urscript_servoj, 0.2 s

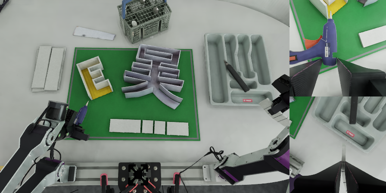R joints -42 96 77 -71 -1 -72, 222 -490 161, 0 0 -100, 52 -85 0, 7. L joints -13 52 25 -46 1 7, 169 253 80, 29 -9 -95, -34 -94 -2, 29. Camera 0 -6 861, 35 -2 -94, -1 -100 1
servoj([-0.7313, 1.6778, 1.3486, -1.2335, -0.0137, -1.2638]) # right
rq_move(236) # right
servoj([-0.2273, 0.9040, 0.4333, -0.7942, 0.0174, 0.1266]) # left
rq_move(171) # left

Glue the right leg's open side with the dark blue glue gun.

rq_move(255) # right
servoj([-0.1703, 0.9665, 0.3069, -0.6043, 0.0350, 0.1629]) # left
rq_move(255) # left
